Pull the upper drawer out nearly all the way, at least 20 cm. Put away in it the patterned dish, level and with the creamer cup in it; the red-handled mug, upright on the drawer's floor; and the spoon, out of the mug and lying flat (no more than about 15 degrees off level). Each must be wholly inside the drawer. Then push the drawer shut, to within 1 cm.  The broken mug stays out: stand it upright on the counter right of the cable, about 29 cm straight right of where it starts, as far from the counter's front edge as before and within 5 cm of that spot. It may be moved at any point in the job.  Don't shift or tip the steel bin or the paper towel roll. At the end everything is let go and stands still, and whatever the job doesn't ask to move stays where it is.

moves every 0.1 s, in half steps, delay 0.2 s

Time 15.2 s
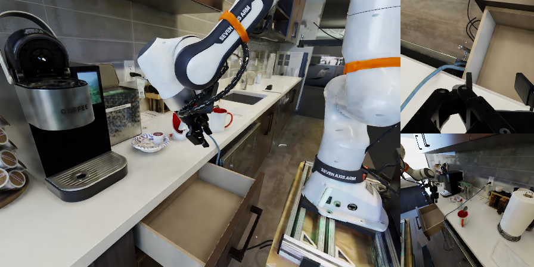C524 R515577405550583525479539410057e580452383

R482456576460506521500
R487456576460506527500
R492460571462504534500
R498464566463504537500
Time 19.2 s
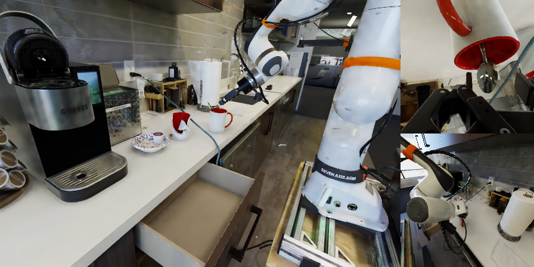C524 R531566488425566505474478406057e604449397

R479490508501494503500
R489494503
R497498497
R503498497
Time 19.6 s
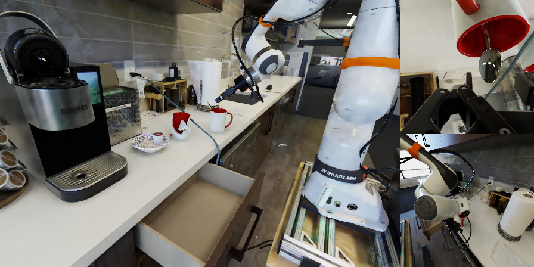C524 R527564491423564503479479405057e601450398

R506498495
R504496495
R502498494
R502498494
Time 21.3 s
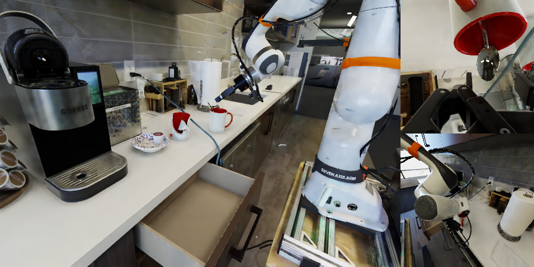C524 R527563490423564503479478405057e601449398

R489512503
R474522502
R461534503
R452544506
R455548511
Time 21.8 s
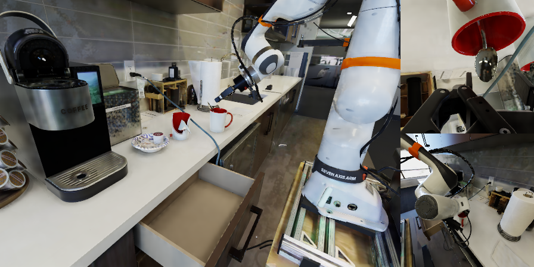C524 R525564489423564502480478405057e601450398

R457546518
R463542524507500498500
R464538527507500498500
R473530527507502498500
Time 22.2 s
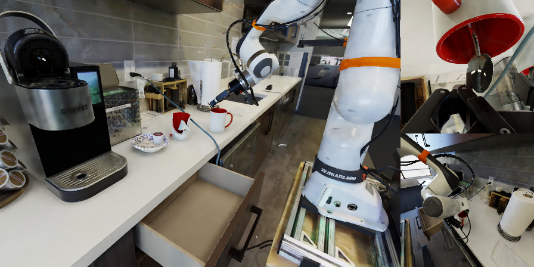C524 R520568487423563500480476405057e597451400

R482522526506502500500
R486516525506502500490
R490512524506502500490
R491512522506502500493
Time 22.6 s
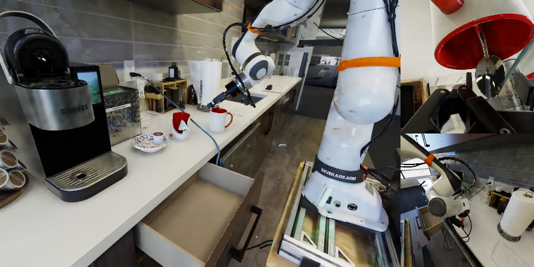C524 R517571487423564500480476405056e593452402

R492512520506502500500
R492512518
R496510513
R498506508
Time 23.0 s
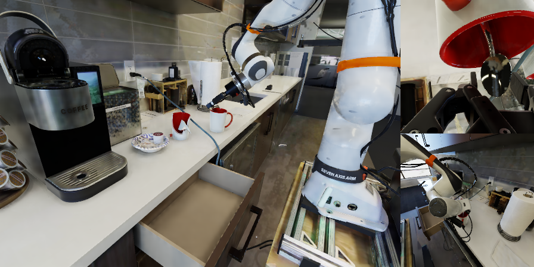C524 R516572489423564502480478405047e592453403

R501502504
hold
R503496499
R503496499499500502460
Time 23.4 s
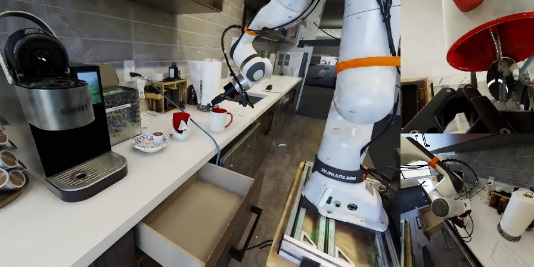C524 R516573490423564503479479404047e590453404

R503496499499500502460
R501496496499500502460
R499496496499500502465
R499496496499500502465
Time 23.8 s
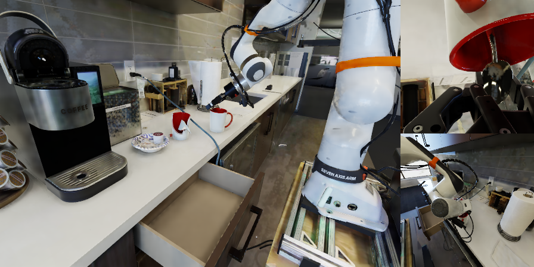C524 R516573491423564503479479404034e590453404

R499496496500498500465
R499496496
R499496496
R499496496
R499496496
R499484496
R501470496
R503454497
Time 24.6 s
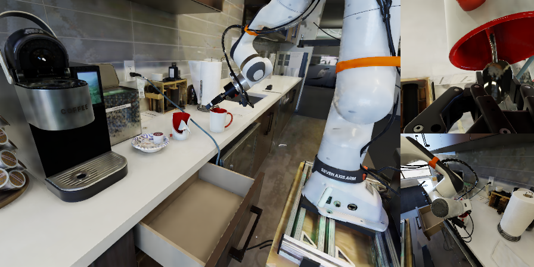C524 R516573491423564503479479404034e591453403

R505442497
R507416498
R509396499
R509380499
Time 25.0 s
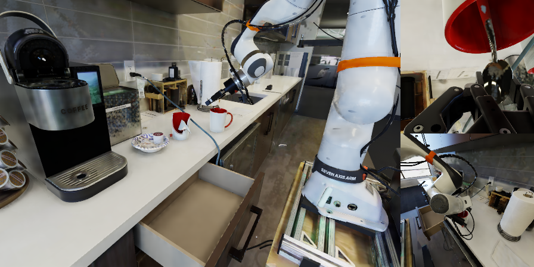C524 R515567491423563502481480404034e594452401

R507372498498506499490
R507392498498506499490
R505416497496506499490
R505456497497504497490
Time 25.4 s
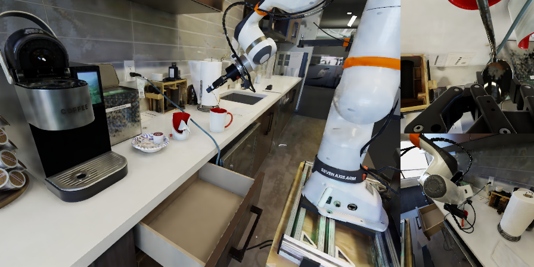C524 R515549491422563502482480404034e603449395

R504488499497504495490
R504506499495504494490
R506514502495504494490
R506516502495504494490
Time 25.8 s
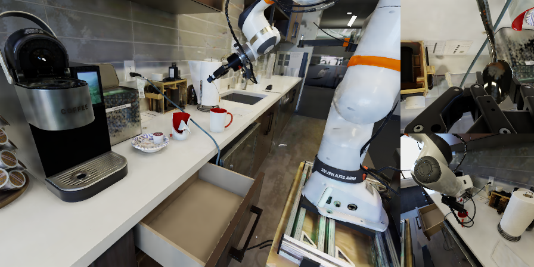C524 R515539490421562502482480404034e609447391

R506514502497504495490
R505514504497504495490
R501510503
R499506502
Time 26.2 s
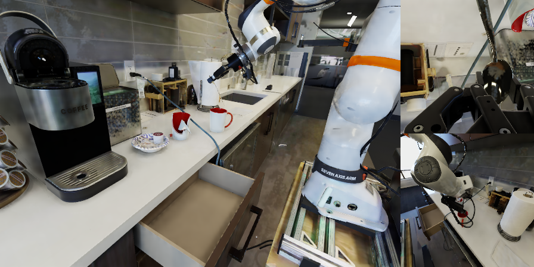C524 R516540490422563502480479404034e609447391

R499504502
hold
hold
hold
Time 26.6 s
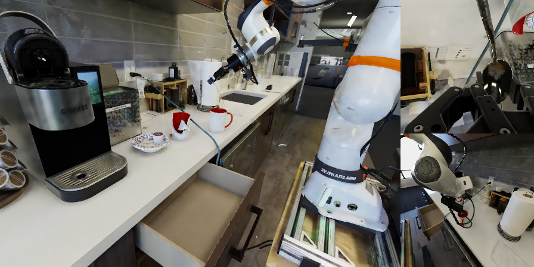C524 R516541490423564503479479405034e609447391

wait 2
R499506483492506493490
R499514464481512486490
R499524443473518479490
R500526427467522477490
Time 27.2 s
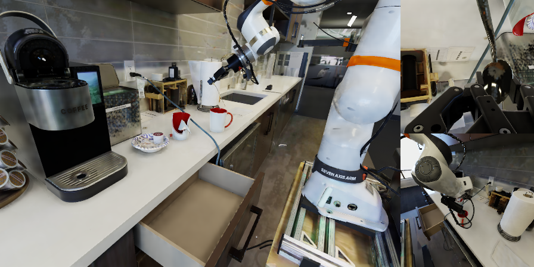C524 R516542490425566502477477405034e609447391

R505524418463526476490
R510522415463526476490
R514520414464528474490
R516522415464528474490
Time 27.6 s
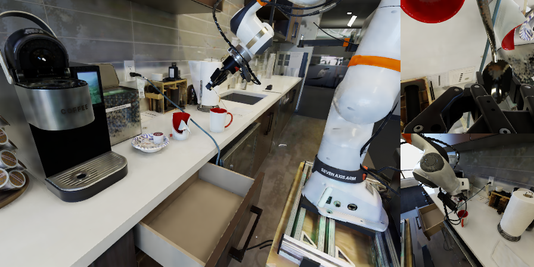C524 R515548481434576498464466413034e609447389

R515524417462528474490
R515526417462528474490
R517528413460528473490
R517528411458528474490
